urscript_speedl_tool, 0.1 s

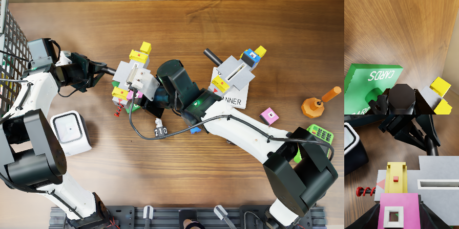R -107 756 301, -77 57 29, 35 -2 94, 40. L -228 809 409, 54 67 51, 25 -71 66, 20. Camera 906, -1 95 30, 100 1 0

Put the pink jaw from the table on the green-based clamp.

speedl(in_tool([0.000, 0.006, 0.000, 0.00, 0.00, 0.00]), a=5) # right
rq_move(182) # right
speedl(in_tool([0.000, 0.000, 0.000, 0.00, 0.00, 0.00]), a=5) # left
rq_move(220) # left
